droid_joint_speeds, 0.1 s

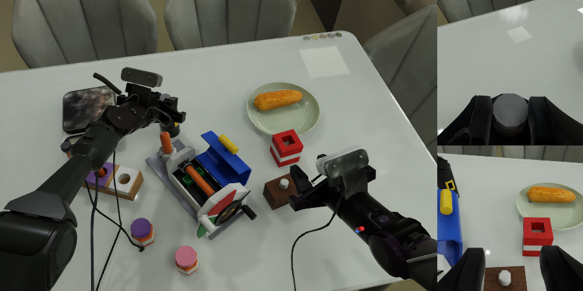R joints 9 68 -27 -3 -12 4, 330 -215 182, 88 21 -42, 23 -97 0, 41. L joints -21 134 -108 -50 15 53, 597 38 122, 74 -45 -51, -51 -86 2, 26. Camera 13 7 743, 57 -9 -82, -16 -99 0

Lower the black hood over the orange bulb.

[0.00, 0.00, 0.00, 0.00, 0.00, 0.00, 0.57, 0.04, -0.26, -0.32, 0.79, 0.60, -0.66, 1.00]
